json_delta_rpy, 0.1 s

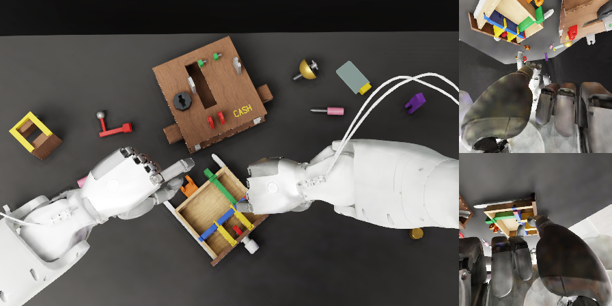R 378 -75 82, 7 12 -99, -28 -95 -14, 14, tips -46 -80 192, -42 -100 191, -23 -75 100, -5 -78 94, 15 -85 83. L 429 53 176, 27 -67 -69, 59 -45 67, 15, tips -39 85 193, -38 107 192, -17 77 102, 2 78 96, 21 80 84. Camera 260 -6 1026, 23 -3 -97, -11 -99 0

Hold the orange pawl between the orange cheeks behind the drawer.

{"right": {"position": {"x": 3.5, "y": -35.8, "z": -12.2}, "rotation": {"roll": -1.3, "pitch": 2.0, "yaw": -11.5}, "grip": 0.18}, "left": {"grip": 0.18}}
